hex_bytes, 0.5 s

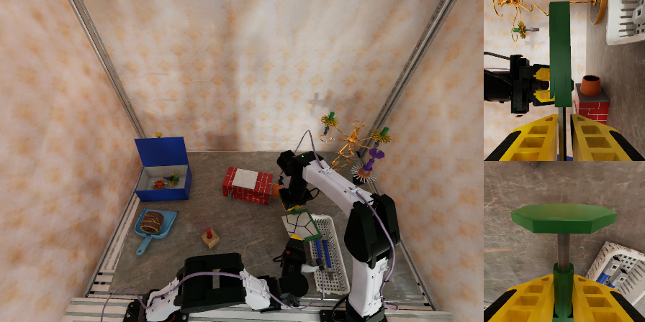R 180 694 418, 0 100 -2, 97 1 25, 14. L 172 695 296, 27 1 96, -2 100 -1, 10. Camera 823, -1 72 69, 100 1 0

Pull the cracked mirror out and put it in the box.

7F78617FF8017F67F5FFF8037F980180380080CFFF
